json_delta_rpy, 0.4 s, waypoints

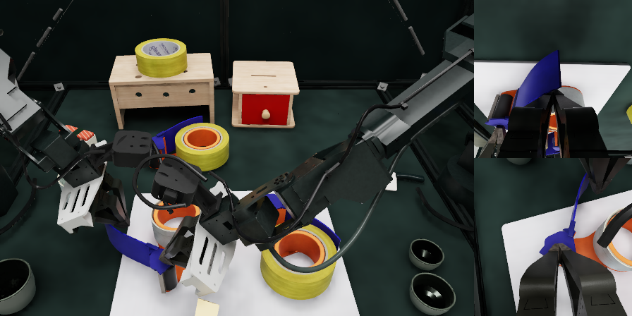R -178 93 75, 16 74 -65, 98 -22 -1, 0. L -100 172 62, 3 -42 -91, 100 5 1, 0. Camera -502 23 510, 77 -5 -63, -5 -100 2

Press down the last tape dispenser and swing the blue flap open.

{"right": {"position": {"x": 7.1, "y": -9.7, "z": 38.9}, "rotation": {"roll": -2.2, "pitch": -0.7, "yaw": 0.0}}, "left": {"position": {"x": 8.5, "y": -1.3, "z": 39.8}, "rotation": {"roll": 0.8, "pitch": 0.3, "yaw": -1.2}}}
